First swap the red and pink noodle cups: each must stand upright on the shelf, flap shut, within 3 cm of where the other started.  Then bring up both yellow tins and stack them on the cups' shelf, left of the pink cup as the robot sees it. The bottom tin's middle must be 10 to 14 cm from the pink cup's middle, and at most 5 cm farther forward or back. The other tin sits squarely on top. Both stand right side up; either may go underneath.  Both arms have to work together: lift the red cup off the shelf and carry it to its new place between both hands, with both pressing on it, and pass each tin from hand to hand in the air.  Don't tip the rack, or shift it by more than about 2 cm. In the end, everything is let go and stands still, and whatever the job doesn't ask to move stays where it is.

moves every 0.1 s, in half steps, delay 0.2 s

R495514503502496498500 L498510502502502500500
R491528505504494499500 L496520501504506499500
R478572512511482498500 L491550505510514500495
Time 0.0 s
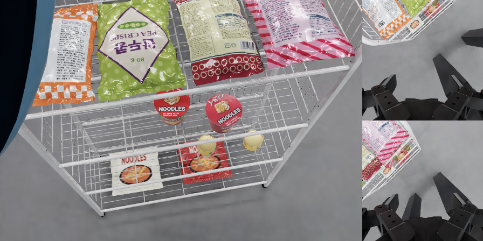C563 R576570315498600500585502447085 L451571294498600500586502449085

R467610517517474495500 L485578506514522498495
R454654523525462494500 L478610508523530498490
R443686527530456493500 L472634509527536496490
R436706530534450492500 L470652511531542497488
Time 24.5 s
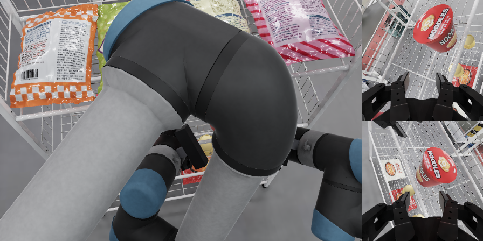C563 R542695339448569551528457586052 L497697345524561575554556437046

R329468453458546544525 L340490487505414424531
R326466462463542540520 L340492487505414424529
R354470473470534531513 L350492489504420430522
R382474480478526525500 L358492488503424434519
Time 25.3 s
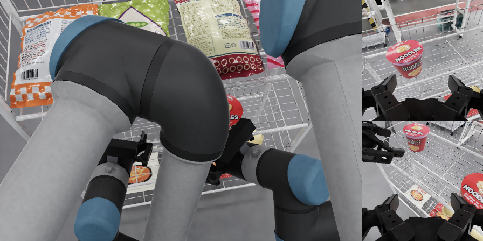C563 R510689328444568548563498577085 L462695342502551586599509492085

R491494505 L482498499501490492500
R495494505 L490500498501494496500
R495496505 L494500499
R495494505
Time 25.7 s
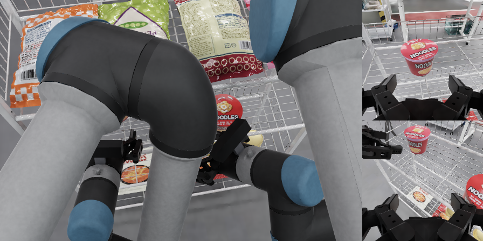C563 R508689328444568548565500576085 L457695342498550586600501501085

R495494505
R497494506
R497494506
R497496506
R497496506
R497496506
R497496506
R497496506 L500506510
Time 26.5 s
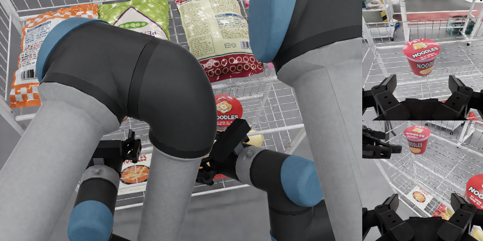C563 R508689328444567548565500576085 L456695342497550587600500503085

R497496504 L501512520
R497496504 L498528548
R498496502 L494544574
L492556594
L492562608
L492560606
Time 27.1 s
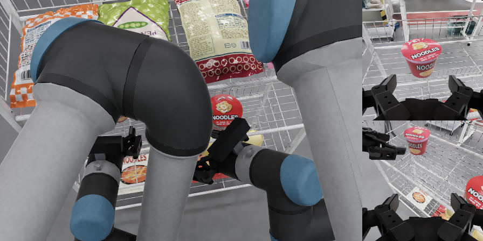C563 R507688329444567548565500576085 L455698346497550587600500503085

L493556598
L494550586
L496544574
L497534556
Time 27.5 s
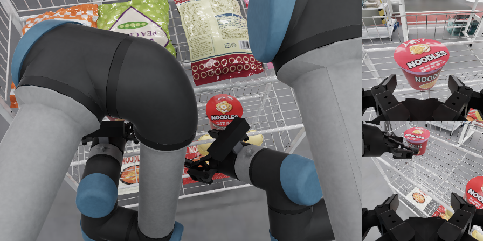C563 R507688329444567548565500576085 L455705359497550587600500503085

L497526542
L500518526
L499512516
L499508508498502500491
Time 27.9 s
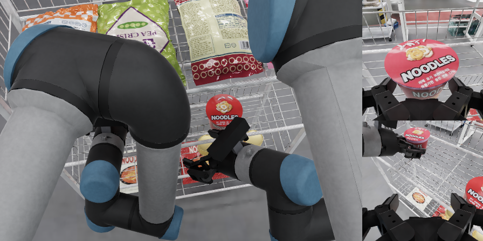C563 R507688329444567548565500576085 L454709367497550587600500503085

L499506504498502500491
L500504500498500500460
L500504500498500500460
L500494500500500500460
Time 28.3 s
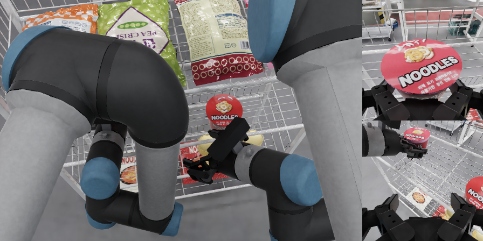C563 R507688329444567548565500576085 L454710368497550587600500503081

L500484500500500500460
L500476500500500500460
L500466500500500500460
L500470502500500500460
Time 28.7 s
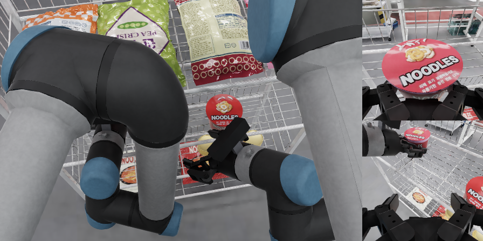C563 R507688329444567548565500576085 L454710368497550587600500503074

L500476502
L502484502
L501488504
L501492504
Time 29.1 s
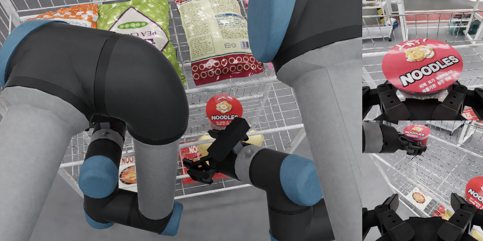C563 R507688329444567548565500576085 L454707368497550586600500503074

L501492504
L501494504
L501494504
L502494502
L502494502
L502494502
L501494504
L501494504
L501494504
L502494502
L502496502
L502496502
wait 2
R508514503500504502500 L512498500500506500490
R513528504502510502500 L524498500500510500490
R535568510504528503500 L561500496500526500490
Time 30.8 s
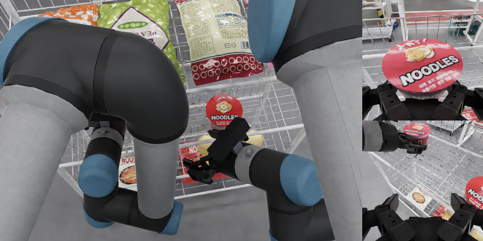C563 R507688329444567548565500576085 L454706368497550587600500503074

R552604515507544505500 L594500494500538500490
R574644521509562506500 L631500492500554500490
R589674523513574508500 L658500488500564500490
R590696521513574508500 L677502487500572500490
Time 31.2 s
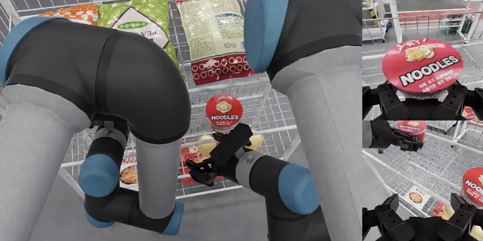C563 R510695330448566554572500570085 L460706368505550586600500495074

R588710521515572509500 L689500485500576500490
R570720516513558508500 L662506487502566500490
R553726513513544508500 L634512490502554500490
R535726522509526506500 L588518493502536500490
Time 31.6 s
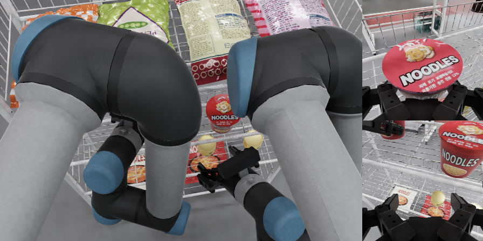C563 R521717333465561571589499545085 L480706366528551581594500467074

R521724532509512506500 L554526495500522500490
R514696559506500503500 L529526495500512500490
R514670586504490503500 L513524494
R512626587502488500500 L507520495
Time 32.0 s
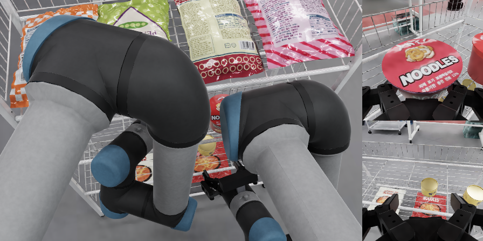C563 R526744336473557578594500533085 L492707366542550576587500451074

R510592583500486500500 L503516496
R508558558500490500500 L501512496498500500514
R506534537500494500500 L501510496498500500512
R505518521 L501508496498500500512
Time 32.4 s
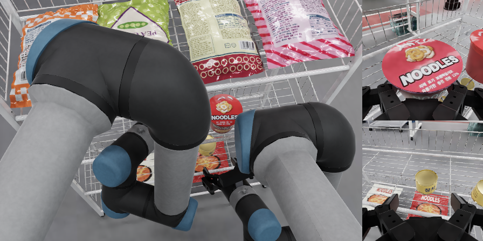C563 R527761345469556577593500537085 L494709366544550575586500450074

R502510511 L501508496500500500512
R503506505 L501508496500500500511
R502504502 L499506496
L499506496
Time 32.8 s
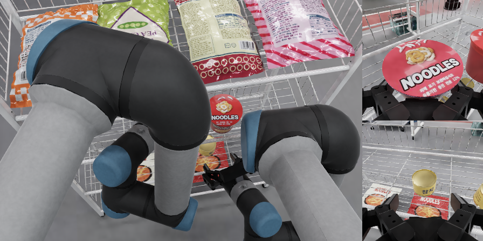C563 R527764349468556576592500539085 L494709366544550575586500450085

L499504496
L499504496
L498504498
L498504498
L498504498
L498504498
L498504498
L498504498
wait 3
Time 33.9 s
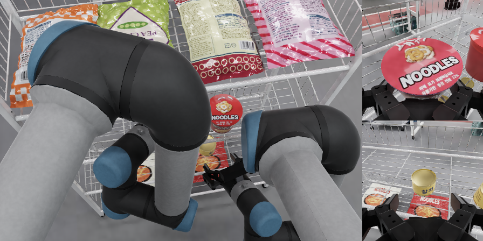C563 R527764349468556576592500539085 L494710365544550575586500450085

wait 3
R497506508 L495494493
R493512515 L492490486
R483532538 L480476464
R472548556 L469460444500502500500
R466558569 L467442405498512502500
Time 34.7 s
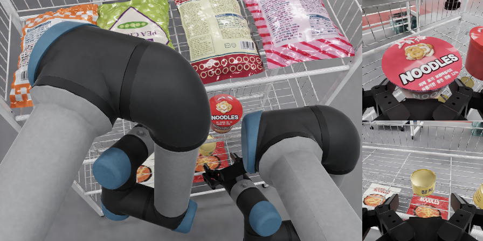C563 R527765350468556576592500539085 L493710365544550575586500450085

R463564575 L469426373498522502500
R464558569 L477414338495536503500
R467550561 L485408313495548503500
R474538546 L486408305495560503500
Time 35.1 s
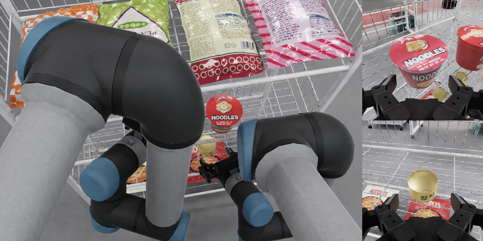C563 R524771358468556576592500539085 L490705354546551573584500446085

R480528535 L486412305495568503500
R486518522500498500491 L479424326497576504500
R490510512500498500491 L473436347498582502500
R493506505500498500481 L466452379500582500500
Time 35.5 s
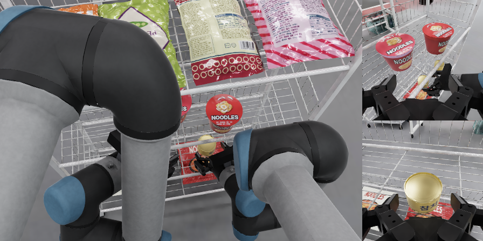C563 R521776364468556576592500539085 L487695332560554559570500428085

R494502501500500500481 L461464404500580498500
R494502499500500500460 L462472427501570496500
R494502497500500502460 L465478443501562496500
R494502497500500502460 L472482459501546496500
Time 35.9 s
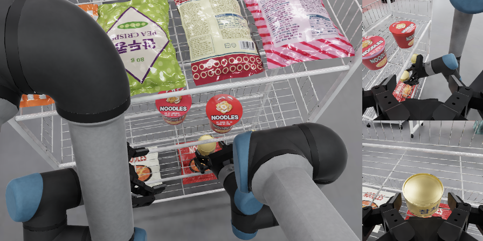C563 R521777365468556576592499539073 L484690316575556535542500409085

R496500497500500502460 L479484470501534496500
R497492495500498500460 L487488482500522498500
R499486492500498500460 L492490488500514498500
R501464482500498500460 L497492495500508498500
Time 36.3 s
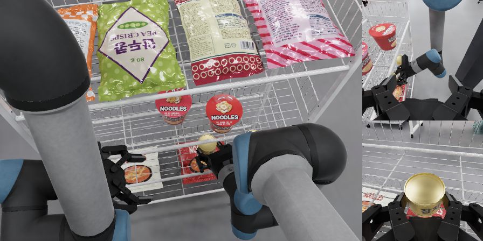C563 R521777365468556577592500539058 L480689310581555518521500402085

R504442476 L498494498
R488424449500488500490 L500494500
R473414422500478500490 L500494502
R443414383500462500490 L500494502
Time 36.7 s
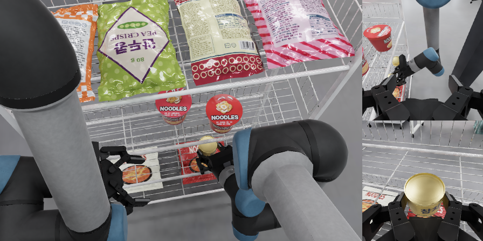C563 R521775363468556576592500539058 L479688309582555514517500401085

R420416351502448502490 L500494502
R400414333502434502490 L500494502
R388410323502426502490 L500494502
R383392330502416502490 L500496502
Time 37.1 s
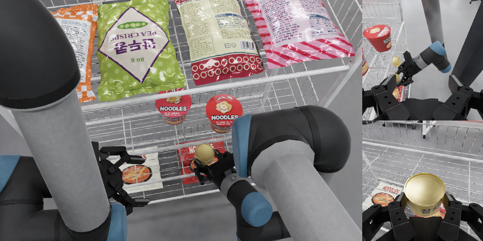C563 R516765350458557571586500551058 L479688309583555514516500401085

R379378338502408500490
R386352357502400500490
R392332374502394502490
R418316399502396502490
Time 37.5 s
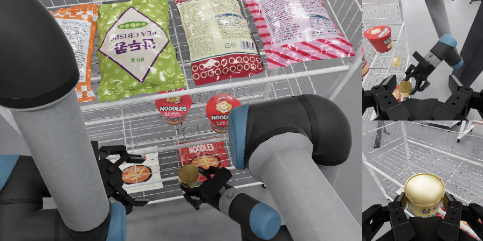C563 R503754330437557553565500576058 L479688309583554514516500401085

R443308419501400504490
R477308441501410504490
R503312458501418504490
R519328473501430504490
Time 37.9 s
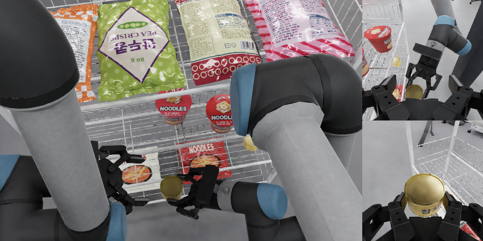C563 R492735316421557521526500596058 L479688309583554514516500401085

R528344480499440504490
R527376486499454504490
R522404490500466502490
R515436492500478502490
